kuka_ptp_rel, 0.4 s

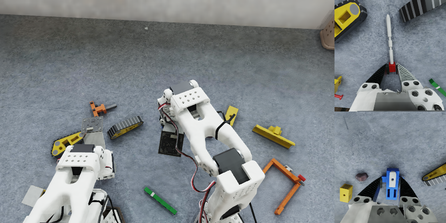R joints -26 12 7 71 59, 192 -20 47, 0 0 -100, 16 99 0, 23. L joints -4 -37 74 55 -77, 95 110 13, -2 -1 -100, 20 -98 0, 11. Camera -2 0 553, 41 -1 -91, 3 -100 3

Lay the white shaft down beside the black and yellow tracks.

R: PTP_REL {A1 -0.69, A2 2.14, A3 0.09, A4 -1.26, A5 1.48}
R: GRIP(21.9)
L: PTP_REL {A1 -0.13, A2 -2.19, A3 0.08, A4 1.54, A5 0.17}
L: GRIP(24.0)
